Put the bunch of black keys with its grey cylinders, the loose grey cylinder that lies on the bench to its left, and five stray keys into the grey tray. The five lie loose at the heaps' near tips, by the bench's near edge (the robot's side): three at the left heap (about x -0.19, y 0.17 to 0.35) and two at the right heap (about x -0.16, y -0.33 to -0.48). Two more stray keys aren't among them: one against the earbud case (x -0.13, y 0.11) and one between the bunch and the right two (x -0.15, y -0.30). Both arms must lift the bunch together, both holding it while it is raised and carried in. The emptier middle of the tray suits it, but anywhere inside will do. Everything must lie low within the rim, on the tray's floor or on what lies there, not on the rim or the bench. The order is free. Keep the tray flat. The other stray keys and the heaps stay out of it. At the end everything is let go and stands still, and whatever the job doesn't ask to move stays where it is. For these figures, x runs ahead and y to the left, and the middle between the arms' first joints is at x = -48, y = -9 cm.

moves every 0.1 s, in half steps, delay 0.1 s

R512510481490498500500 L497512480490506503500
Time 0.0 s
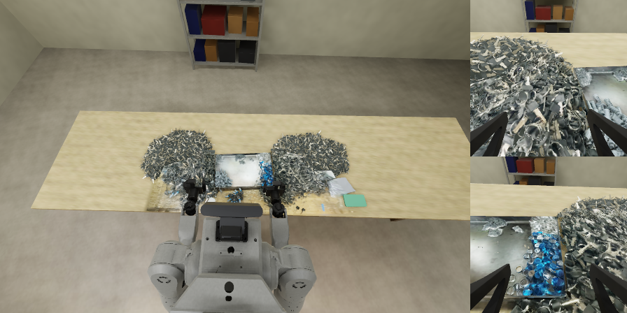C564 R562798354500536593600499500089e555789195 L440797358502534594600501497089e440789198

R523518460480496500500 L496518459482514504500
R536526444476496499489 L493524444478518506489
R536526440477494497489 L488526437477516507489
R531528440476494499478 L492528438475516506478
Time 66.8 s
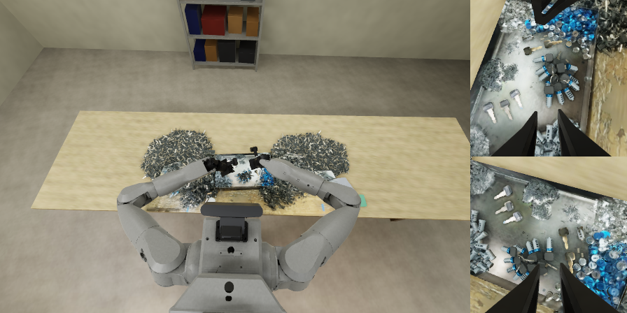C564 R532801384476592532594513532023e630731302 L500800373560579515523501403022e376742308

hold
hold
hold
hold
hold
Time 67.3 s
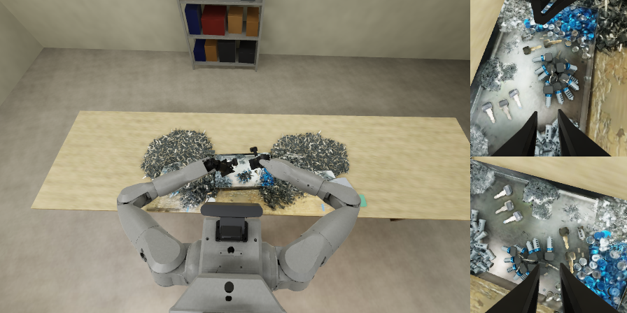C564 R532801384476592532594513532023e630731302 L500801372560579515523501403022e376742307

hold
hold
hold
hold
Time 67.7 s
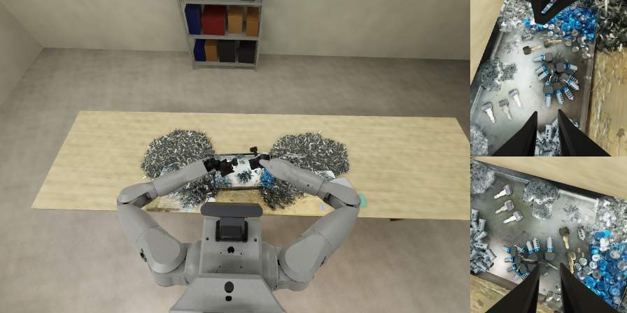C564 R532801384476592531594514532023e630731302 L500801372560579515523501403022e376742307

hold
hold
hold
hold
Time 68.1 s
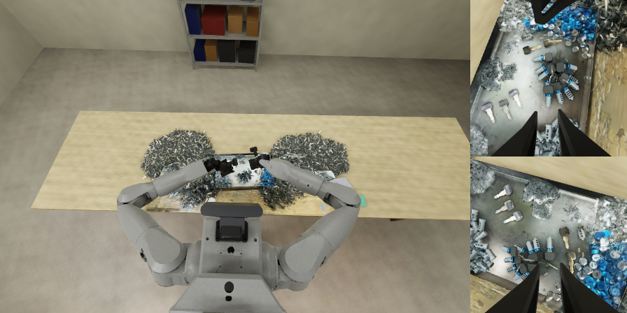C564 R532801384476592531594513532023e630731302 L500801372560579515523501403022e376742307

hold
hold
hold
hold
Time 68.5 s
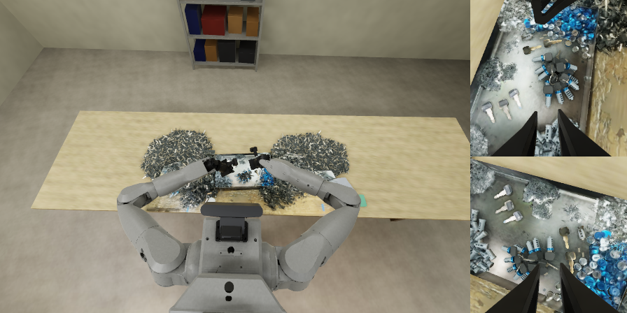C564 R532801384476592531594513532023e630731302 L500801372560579515523501403022e376742307

done
